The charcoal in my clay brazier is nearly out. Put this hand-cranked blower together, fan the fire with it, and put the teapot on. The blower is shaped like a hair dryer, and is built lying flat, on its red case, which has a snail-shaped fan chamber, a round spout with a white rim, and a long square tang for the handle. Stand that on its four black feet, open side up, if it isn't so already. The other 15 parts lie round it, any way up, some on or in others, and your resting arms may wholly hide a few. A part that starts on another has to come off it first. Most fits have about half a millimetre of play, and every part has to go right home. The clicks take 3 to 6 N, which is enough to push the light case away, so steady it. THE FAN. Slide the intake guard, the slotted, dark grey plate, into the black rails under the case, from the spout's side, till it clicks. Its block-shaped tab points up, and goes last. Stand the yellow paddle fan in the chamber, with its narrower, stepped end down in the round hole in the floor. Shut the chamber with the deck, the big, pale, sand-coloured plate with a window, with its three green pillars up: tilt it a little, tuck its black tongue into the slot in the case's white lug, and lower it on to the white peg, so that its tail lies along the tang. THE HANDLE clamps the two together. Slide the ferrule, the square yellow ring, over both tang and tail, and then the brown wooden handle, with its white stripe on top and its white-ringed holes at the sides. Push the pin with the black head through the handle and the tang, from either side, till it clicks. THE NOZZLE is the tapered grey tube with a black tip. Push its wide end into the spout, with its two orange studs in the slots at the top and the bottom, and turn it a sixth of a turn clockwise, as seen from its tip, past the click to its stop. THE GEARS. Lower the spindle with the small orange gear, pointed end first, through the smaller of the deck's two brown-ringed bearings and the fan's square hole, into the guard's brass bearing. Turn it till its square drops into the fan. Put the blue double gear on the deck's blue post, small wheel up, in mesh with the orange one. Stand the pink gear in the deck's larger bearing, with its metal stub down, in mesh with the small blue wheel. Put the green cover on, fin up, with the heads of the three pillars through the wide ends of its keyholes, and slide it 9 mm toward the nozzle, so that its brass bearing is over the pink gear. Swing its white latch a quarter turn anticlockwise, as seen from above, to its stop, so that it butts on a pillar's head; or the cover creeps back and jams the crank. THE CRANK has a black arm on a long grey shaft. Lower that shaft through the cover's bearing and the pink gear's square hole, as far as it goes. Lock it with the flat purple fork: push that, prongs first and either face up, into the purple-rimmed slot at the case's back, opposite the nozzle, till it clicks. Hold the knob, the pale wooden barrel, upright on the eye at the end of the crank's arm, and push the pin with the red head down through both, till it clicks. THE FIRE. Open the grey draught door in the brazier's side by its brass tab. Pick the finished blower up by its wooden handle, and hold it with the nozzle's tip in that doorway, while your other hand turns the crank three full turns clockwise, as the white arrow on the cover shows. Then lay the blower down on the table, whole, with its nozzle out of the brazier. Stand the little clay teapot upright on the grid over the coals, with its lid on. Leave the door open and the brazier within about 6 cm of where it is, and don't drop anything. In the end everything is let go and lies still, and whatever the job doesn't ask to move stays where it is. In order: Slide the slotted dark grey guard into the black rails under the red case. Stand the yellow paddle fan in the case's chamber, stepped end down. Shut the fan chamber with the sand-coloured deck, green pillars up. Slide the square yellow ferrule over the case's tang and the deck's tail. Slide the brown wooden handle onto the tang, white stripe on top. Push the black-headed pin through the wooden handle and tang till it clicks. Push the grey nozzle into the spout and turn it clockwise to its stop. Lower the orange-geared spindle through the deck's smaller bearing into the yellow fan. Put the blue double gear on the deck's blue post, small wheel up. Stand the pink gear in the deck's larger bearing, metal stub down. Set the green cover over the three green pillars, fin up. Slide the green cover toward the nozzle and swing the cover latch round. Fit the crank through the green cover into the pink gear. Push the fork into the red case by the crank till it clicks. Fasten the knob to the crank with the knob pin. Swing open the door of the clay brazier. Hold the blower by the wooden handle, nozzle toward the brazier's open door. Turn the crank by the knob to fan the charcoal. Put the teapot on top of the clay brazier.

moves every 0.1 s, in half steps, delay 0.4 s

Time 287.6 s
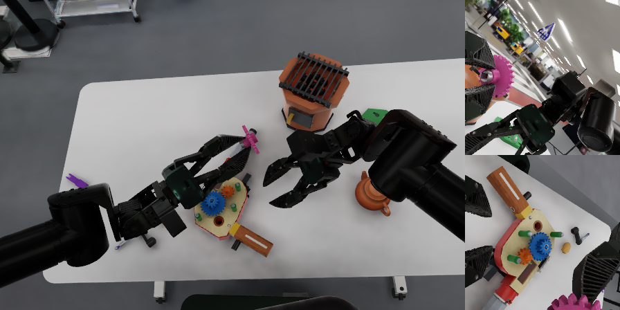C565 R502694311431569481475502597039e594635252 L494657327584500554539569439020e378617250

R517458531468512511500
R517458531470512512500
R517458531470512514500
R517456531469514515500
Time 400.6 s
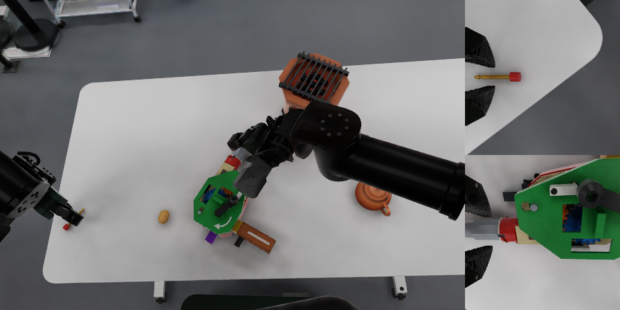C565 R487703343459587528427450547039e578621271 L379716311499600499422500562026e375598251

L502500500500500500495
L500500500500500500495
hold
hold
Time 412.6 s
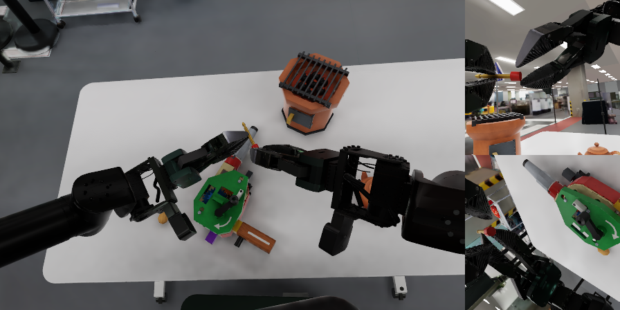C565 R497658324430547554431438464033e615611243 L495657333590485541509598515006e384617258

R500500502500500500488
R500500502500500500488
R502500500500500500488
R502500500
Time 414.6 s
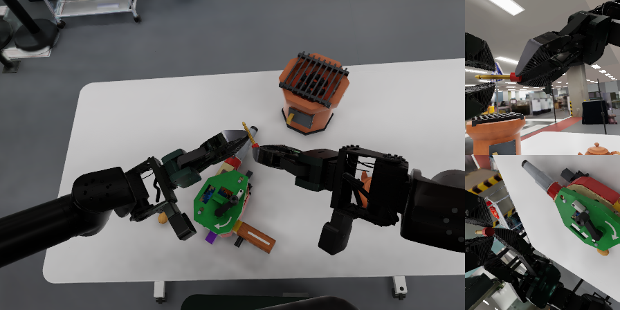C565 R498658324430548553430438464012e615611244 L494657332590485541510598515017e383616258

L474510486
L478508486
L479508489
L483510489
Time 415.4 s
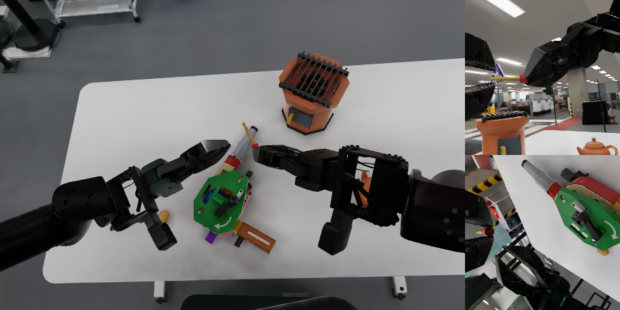C565 R497658324430548553430438464012e615611244 L484658328590485541510598515017e379614253

L493506495
L497506495
L499506496
L498506498
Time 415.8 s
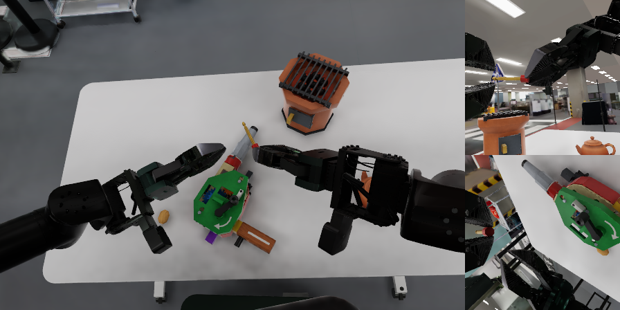C565 R497658324430548553430438464012e615611244 L482658327590485541510598515017e378614252

L498506498
L498504498
hold
hold
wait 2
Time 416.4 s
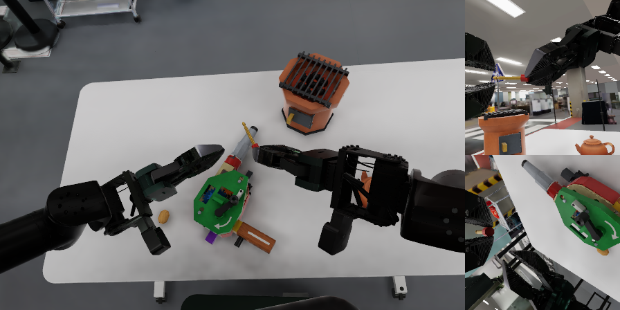C565 R497658324430548553430438464012e615611244 L482659326590485541509598515017e378614251

L481508491498502510500
L462516482499502518500
L456520481502504529500
L467524481501506535500
L468520485502506537523
L468520483502506537523
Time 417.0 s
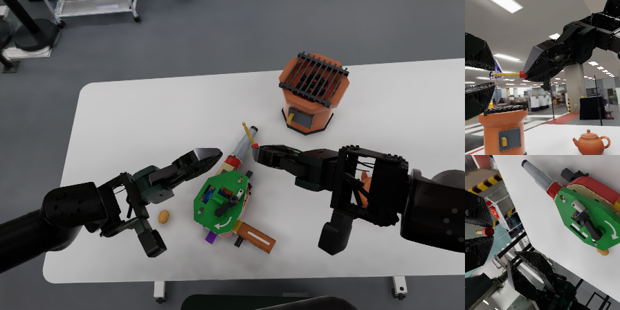C565 R497658324430548553430438464012e615611244 L477661325591491541503599514017e376612249

L468520483502506537518
L469520481502508537507
L468518483502508537500
L468518487502506537500
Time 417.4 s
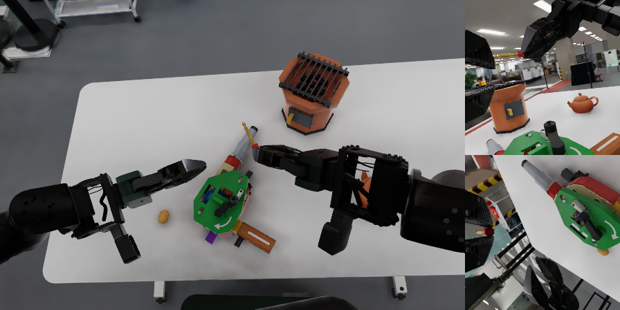C565 R497658324430548553430438464012e615611244 L470668320592516537477596515034e371606242

L470518485502506537500
L470518483502508537500
L470516485505508535500
L470518487505506535500
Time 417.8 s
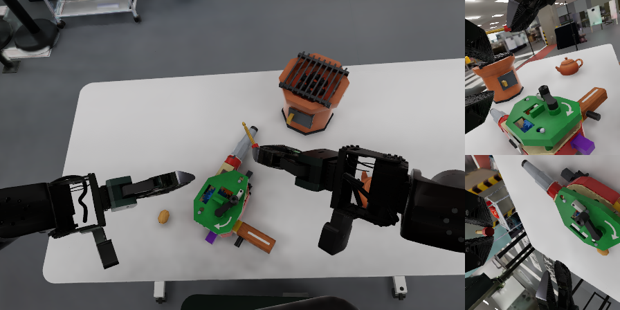C565 R497658324430548553430438464012e615611244 L463675316585541532452586517040e368601237

L470520483502506537500
L472518484502508537500
L472518486502508537500
L470520485502508537500
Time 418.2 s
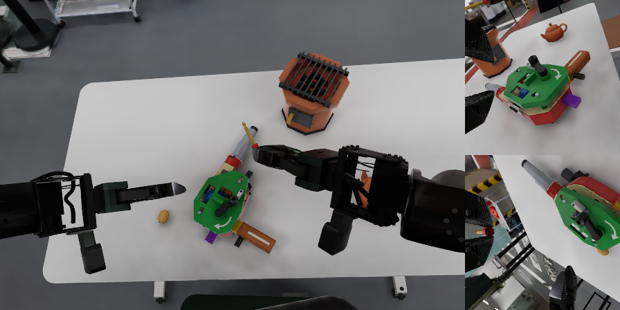C565 R497658324430548553430438464012e615611244 L456680312574560529434572520040e367599234

L470520483502508537500
L472520484502508537500
L474520484502510537500
L474522484502510537500
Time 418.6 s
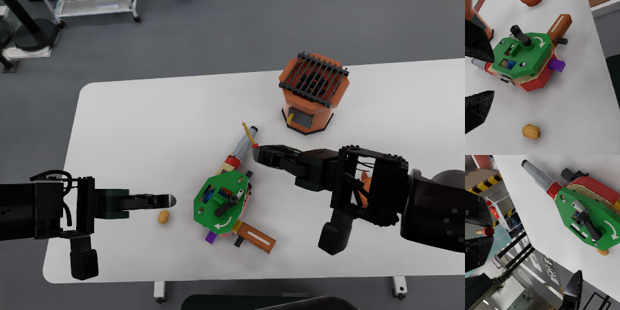C565 R497658324430548553430438464012e615611244 L448687308553580526416548523040e367598234

L476524484501508535500
L480524483499506530500
L490518488501506522500
L497518493500504512500
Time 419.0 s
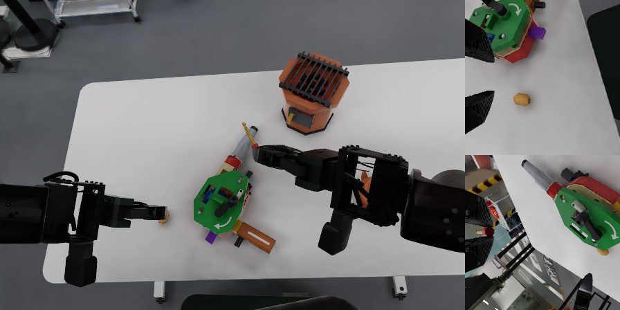C565 R497658324430548553430438464012e615611244 L440692305530592525407523529040e368598237

L501520496499502508500
L498520500499502508500
L498516502501502506500
L498516502501500506500
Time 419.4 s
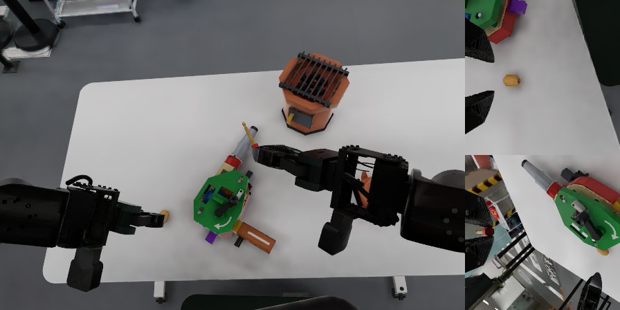C565 R497658324430548553430438464012e615611244 L437696303516596524405507532040e370598242

L500516500499500506500
L500516500499502506500
L498510502
L500504502
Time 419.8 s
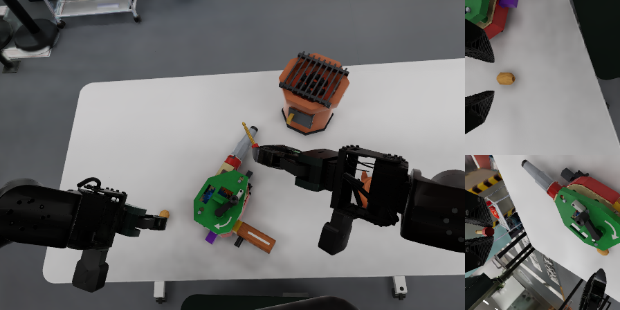C565 R497658324430548553430438464012e615611244 L436700303511596525405503533040e371599244

hold
hold
hold
hold
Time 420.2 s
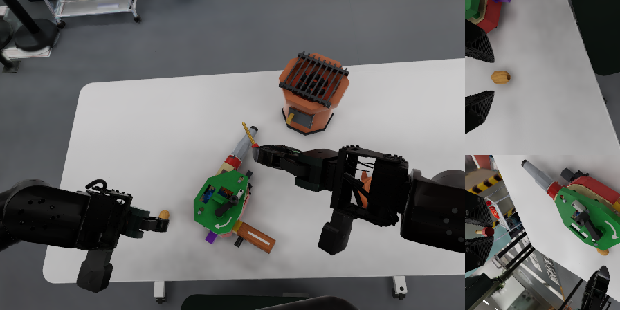C565 R497658324430548553430438464012e615611244 L436702303509597524406501533040e372600246

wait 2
L501522506
L502538512
L503540507
L503532505
L503528505
L501524504
L502518502
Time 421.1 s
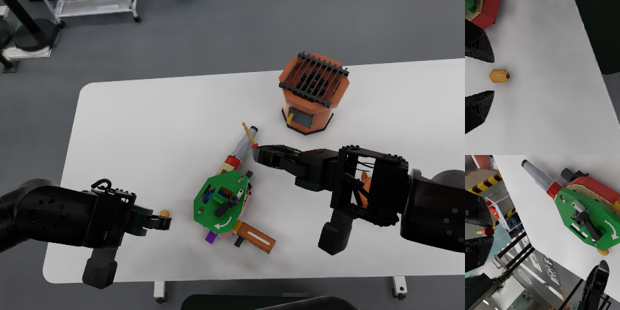C565 R497658324430548553430438464012e615611244 L436707305509597524406500533040e373602248

L502516502
L502510500
L500510500
L502512502
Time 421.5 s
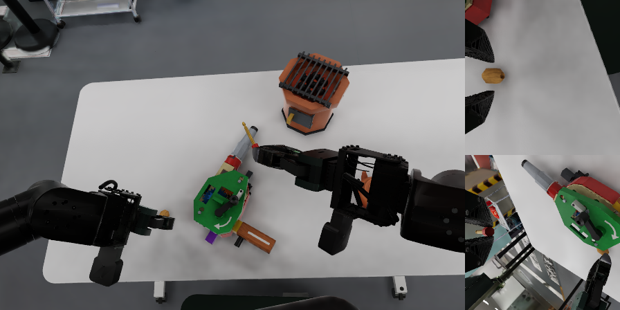C565 R497658324430548553430438464012e615611244 L436712306508597524406500533040e375604251

L502516502
L502510500
L502504498
L502500500502500500460
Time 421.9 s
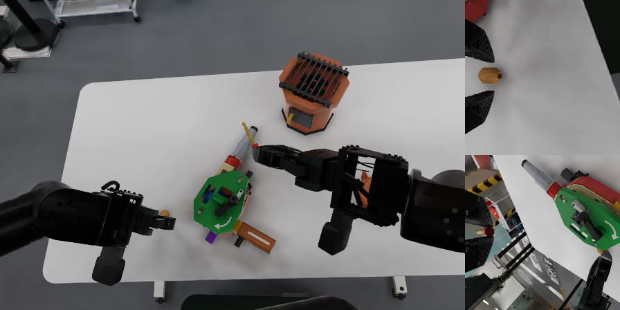C565 R497658324430548553430438464012e615611244 L437714307509597524406500533040e375604251

L500500500502500500460
L501500496500500500469
L501500496500500500479
L500500498500500500479
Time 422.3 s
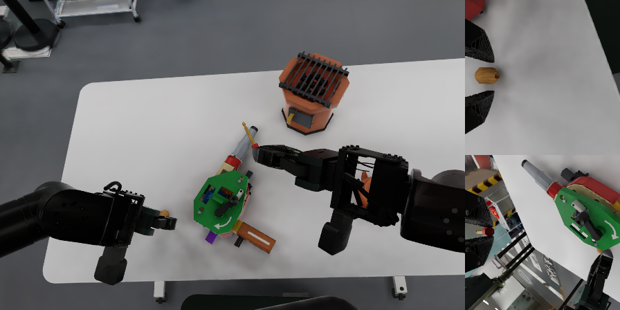C565 R497658324430548553430438464012e615611244 L437715307508597525406500533032e376605252

L500500498500500500479
hold
hold
hold
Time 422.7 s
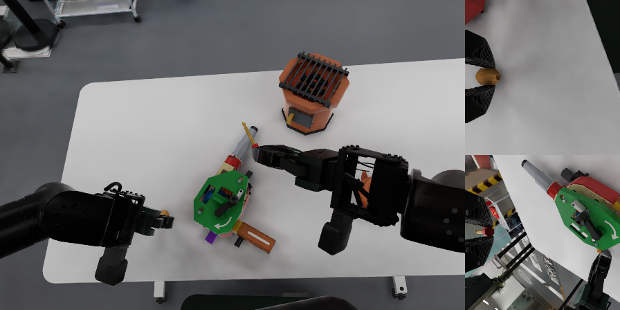C565 R497658324430548553430438464012e615611244 L437715307508596525406500533022e376605251

hold
L502474500499496496490
L504446501495492491490
L507428509495484481490
L508428513494478475490
L507434509490474474490
L508434511490474474490
R508492489494504501490 L506436513488474476490
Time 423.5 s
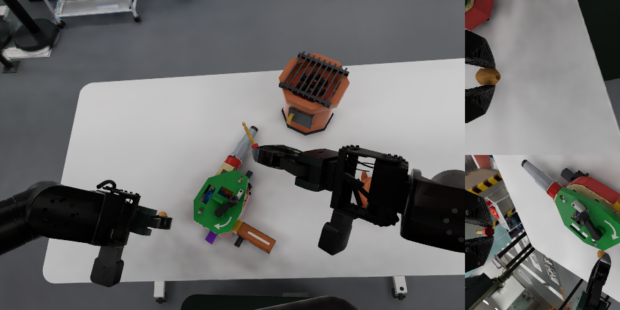C565 R497658324430548553430438464012e615611244 L438708305514597521404508527022e374602248

R517484480488508502490 L504438513488474476490
R511482483481512505490 L504440513487476478490
R500486488472516508490 L504442511485474477490
R491492491470516508490 L508444511483474477490
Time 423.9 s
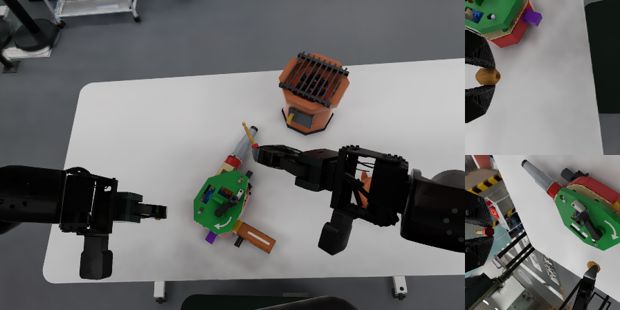C565 R498658323430549553430437467012e615610243 L440696305528595515404528507022e370599243

R485490492470516508490 L508446511481474479490
R483492493470516508490 L513448510481476479490
R483492493470516508490 L517450511481476479490
R483494493470516508490 L523458510481476481490
